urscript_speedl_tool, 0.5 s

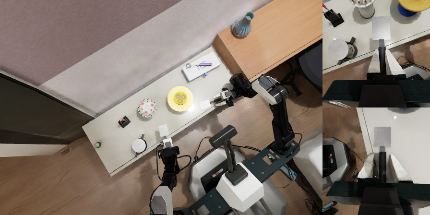R 328 1398 246, -73 64 -23, -30 0 95, 40. L 25 1273 -4, -15 76 64, 98 1 22, 16. Camera 1418, 0 99 15, 100 0 0

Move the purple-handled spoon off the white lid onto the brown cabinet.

speedl(in_tool([0.071, 0.031, -0.060, -0.02, -0.01, 0.01]), a=5) # right
rq_move(153) # right
speedl(in_tool([0.000, 0.000, 0.000, 0.00, 0.00, 0.00]), a=5) # left
rq_move(255) # left
